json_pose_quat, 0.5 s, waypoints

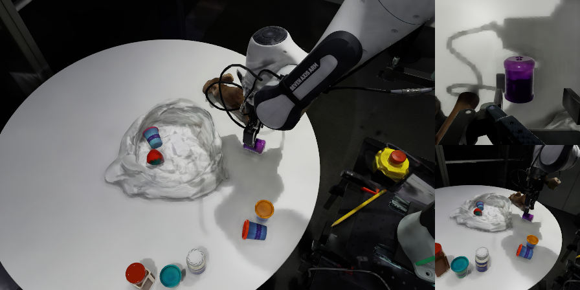R 491 -57 86, -2 0 -100, -10 99 1, 72. Camera 304 468 866, 28 -47 -84, -86 -51 0
{"arm": {"position": [0.491, -0.057, 0.086], "rotation": [0.009, 0.051, -0.999, -0.003], "gripper": 0.072}}

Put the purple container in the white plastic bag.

{"arm": {"position": [0.495, -0.066, 0.079], "rotation": [0.002, 0.054, -0.999, 0.002]}}
